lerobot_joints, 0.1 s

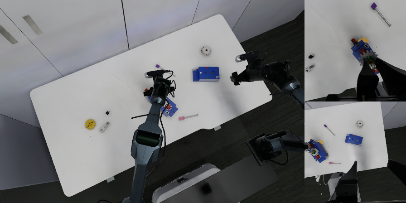R joints -8 80 -48 0 42 0, 301 -344 277, 31 -5 -95, -12 -99 2, 85. L joints -39 144 -115 6 57 -27, 419 -3 124, 14 -4 -99, -24 -97 1, 28. Camera 132 192 1229, 23 -13 -96, -43 -90 2
{"right_j1.pos": -8.1, "right_j2.pos": 80.4, "right_j3.pos": -48.3, "right_j4.pos": -0.2, "right_j5.pos": 41.9, "right_j6.pos": -0.3, "right_grip.pos": 85, "left_j1.pos": -38.6, "left_j2.pos": 143.9, "left_j3.pos": -115.4, "left_j4.pos": 6.3, "left_j5.pos": 57.0, "left_j6.pos": -26.8, "left_grip.pos": 28}

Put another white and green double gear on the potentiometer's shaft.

{"right_j1.pos": -8.1, "right_j2.pos": 80.4, "right_j3.pos": -48.3, "right_j4.pos": -0.2, "right_j5.pos": 41.9, "right_j6.pos": -0.3, "right_grip.pos": 85, "left_j1.pos": -38.5, "left_j2.pos": 144.8, "left_j3.pos": -114.2, "left_j4.pos": 6.4, "left_j5.pos": 55.2, "left_j6.pos": -27.0, "left_grip.pos": 12}
